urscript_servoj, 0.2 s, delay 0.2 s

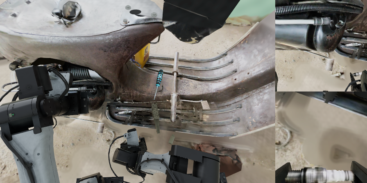R joints 73 112 46 -1 37 51, 204 80 228, 67 12 -73, 22 -97 5, 72. L joints 14 76 99 -83 6 10, 275 278 571, 50 2 -86, 3 -100 0, 98. Camera 37 52 1068, 48 -1 -88, -4 -100 -1
servoj([1.2678, 1.9598, 0.8085, -0.0148, 0.6518, 0.8877]) # right
rq_move(68) # right
servoj([0.2416, 1.3236, 1.7212, -1.4490, 0.1051, 0.1801]) # left
rq_move(0) # left

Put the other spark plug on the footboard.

servoj([1.0883, 1.7680, 0.8895, -0.1288, 0.5936, 0.7166]) # right
rq_move(81) # right
